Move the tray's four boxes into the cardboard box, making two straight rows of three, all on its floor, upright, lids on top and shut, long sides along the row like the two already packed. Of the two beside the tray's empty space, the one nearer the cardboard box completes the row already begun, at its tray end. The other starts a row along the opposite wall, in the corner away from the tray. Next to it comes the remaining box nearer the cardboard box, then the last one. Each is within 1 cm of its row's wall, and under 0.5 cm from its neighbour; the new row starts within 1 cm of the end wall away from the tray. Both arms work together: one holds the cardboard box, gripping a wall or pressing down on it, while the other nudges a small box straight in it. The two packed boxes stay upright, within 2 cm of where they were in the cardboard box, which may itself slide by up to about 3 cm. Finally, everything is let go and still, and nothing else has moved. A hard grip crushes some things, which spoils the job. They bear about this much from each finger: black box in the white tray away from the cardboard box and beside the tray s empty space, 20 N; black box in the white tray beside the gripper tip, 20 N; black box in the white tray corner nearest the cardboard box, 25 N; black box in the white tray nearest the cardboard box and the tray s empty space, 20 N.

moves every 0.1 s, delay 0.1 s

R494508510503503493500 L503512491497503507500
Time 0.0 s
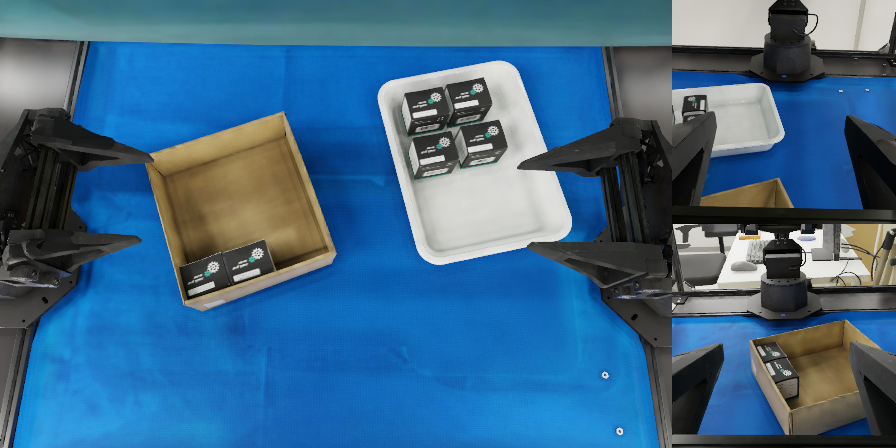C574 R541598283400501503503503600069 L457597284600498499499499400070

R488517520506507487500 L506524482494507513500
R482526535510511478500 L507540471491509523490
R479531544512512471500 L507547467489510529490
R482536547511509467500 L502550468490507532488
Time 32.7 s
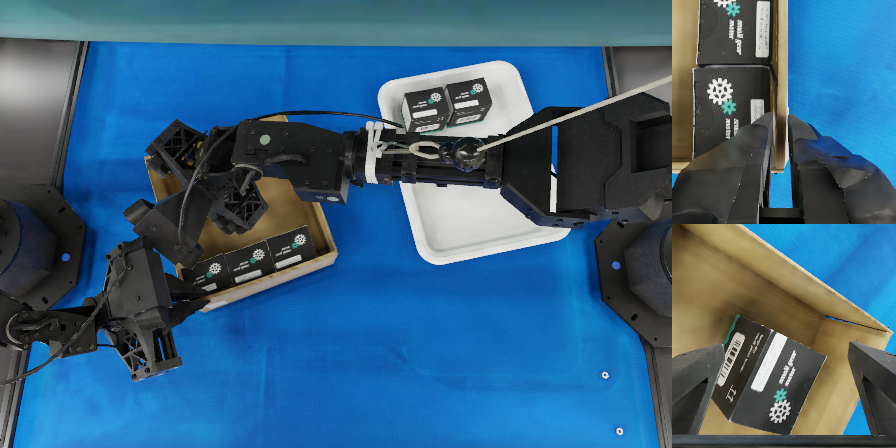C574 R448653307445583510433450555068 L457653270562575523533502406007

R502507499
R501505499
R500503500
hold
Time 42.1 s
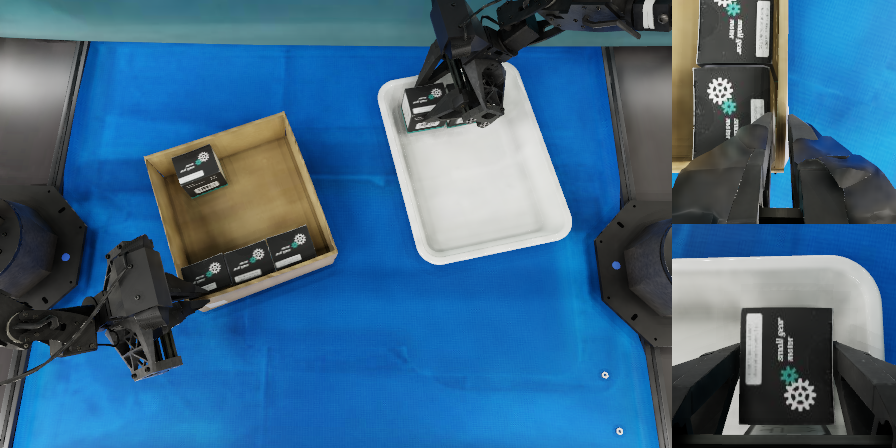C574 R530656343441580487482503598047 L457653270562575523533502406007

R480435500502498501506
R471446492503497501500
R450469475502494501500
R435485465502493501500
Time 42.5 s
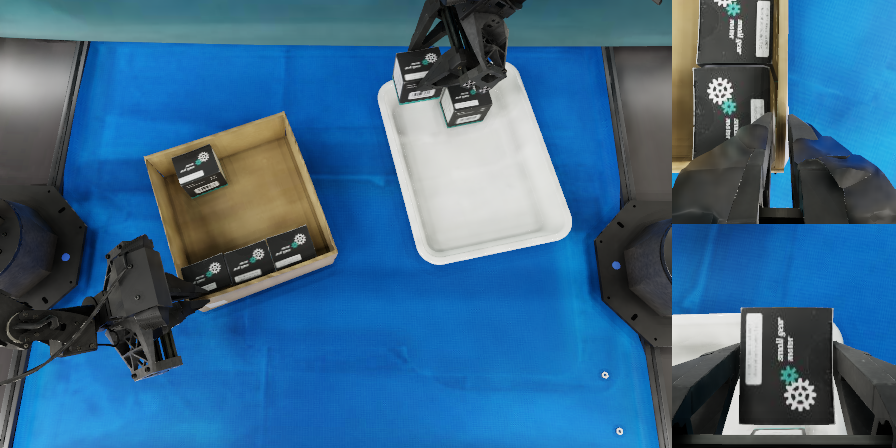C574 R525639344441580486482503598047 L457653270562575523533502406007

R425497458501492501500
R422504456501493501500
R422504457501493501500
R422504458501494501500
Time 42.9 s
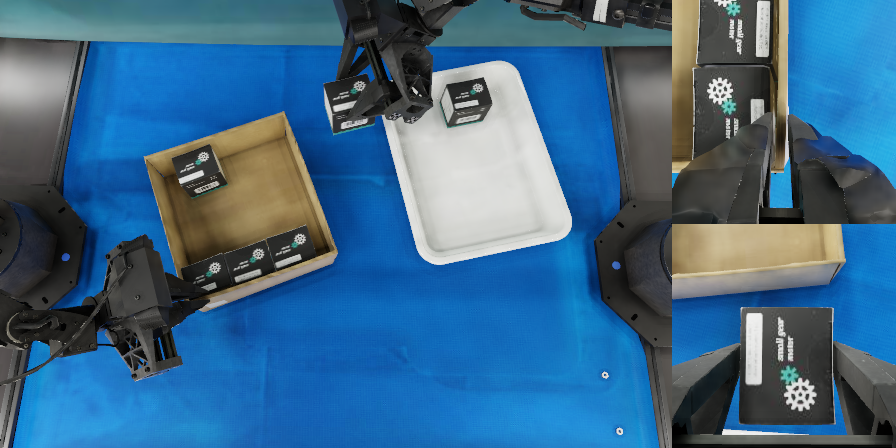C574 R498637330442579482473502596047 L457653270562575523533502406007

R427503461501494501500
R431502463501494501500
R449500472501495501500
R464499481501497501500
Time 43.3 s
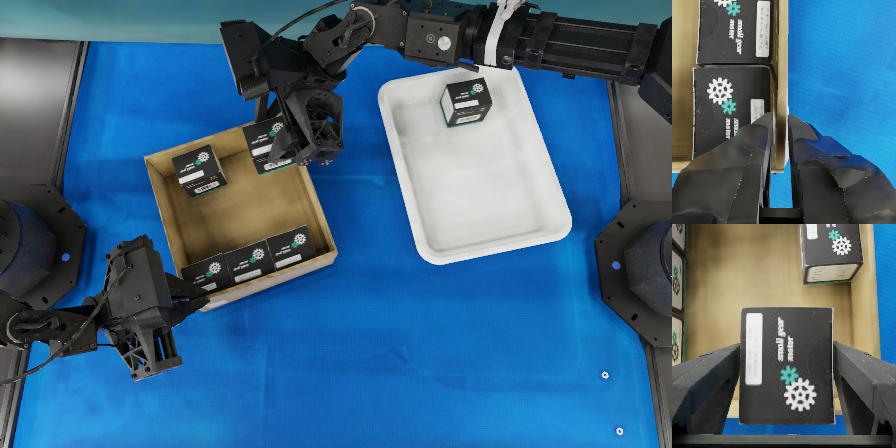C574 R474639316444580478467502594047 L457653270562575523533502406007

R481496491
R491494497
R496494499
R497493499
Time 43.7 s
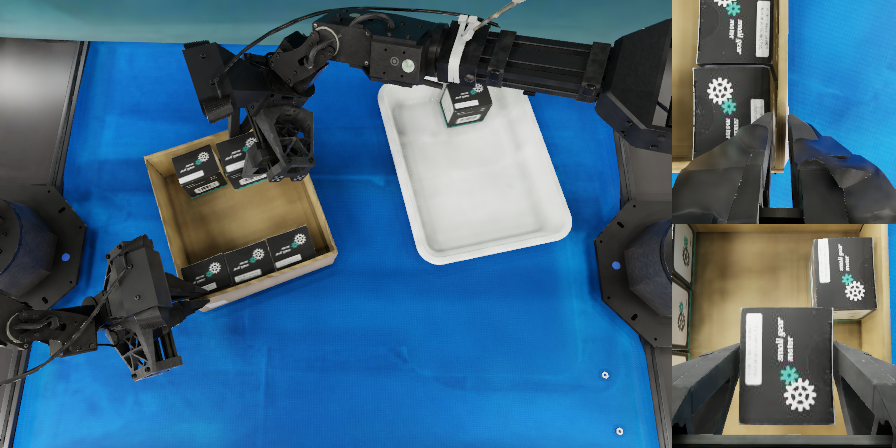C574 R468640313444580477465502594047 L457653270562575523533502406007

R497494499
R498494499
R498495498
R499496499
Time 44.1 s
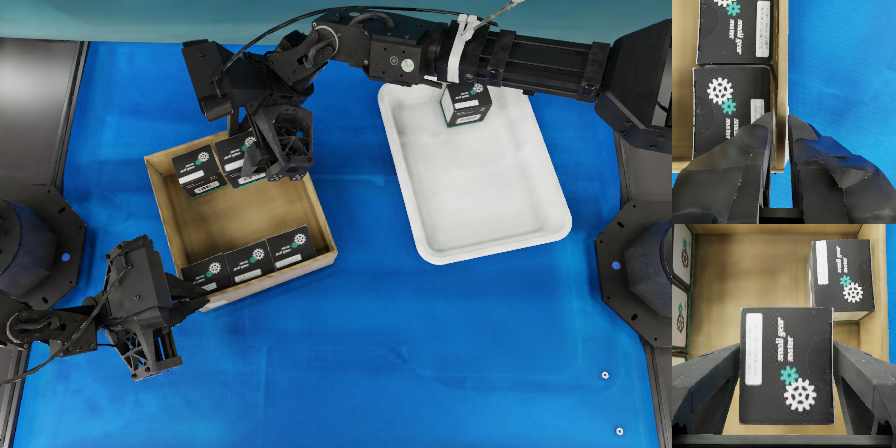C574 R467640313444580477465502594047 L457653270562575523533502406007

R499496499
R499496499
R499496499
R499496499
R500496499
R500497499
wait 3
R501510497
R502520493
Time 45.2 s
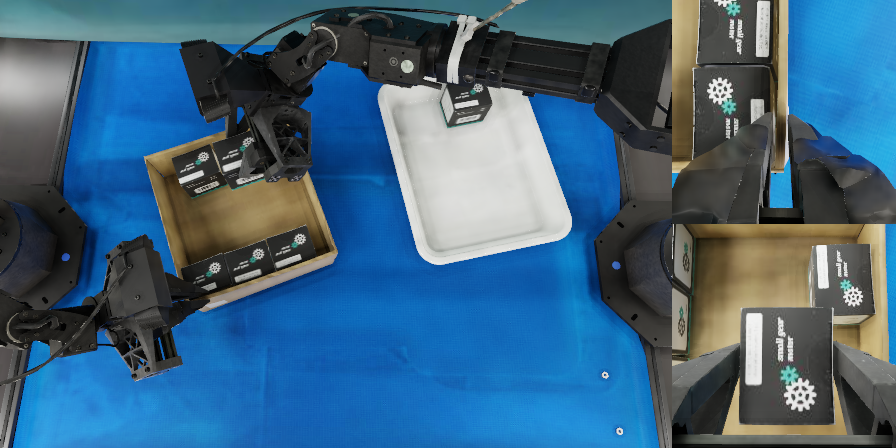C574 R467640313444579477465502594047 L457653270562575523533502406007

R502537496
R501547500
R499551509
R498553516
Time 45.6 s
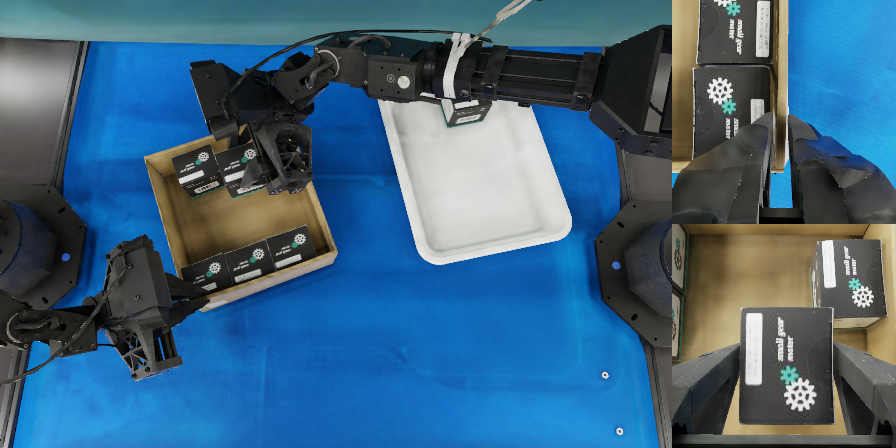C574 R466647312441578478465500594047 L457653270562575523533502406007

R493541512499500497500
R487526508
R484516503
R484513498
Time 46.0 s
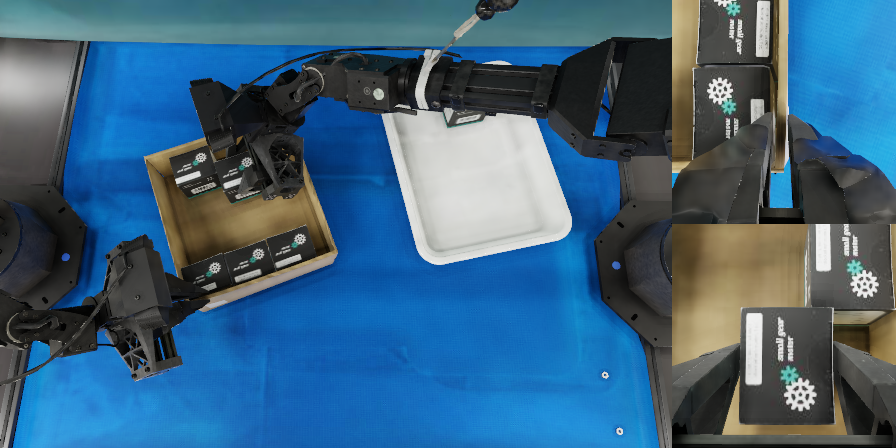C574 R463657314442578478464500593047 L457653270562575523533502406007

R485512496
R485512493
R491512494
R496512498
